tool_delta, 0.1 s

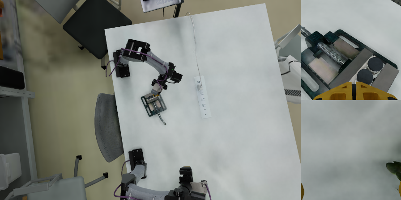R 209 963 -349, 42 90 8, 15 2 -99, 93. L 34 1184 115, -37 53 -76, -90 -1 43, 0. Camera 1262, 0 100 7, 100 0 0

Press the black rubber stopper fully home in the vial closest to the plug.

R500500500500500500500 L496499505500500500500
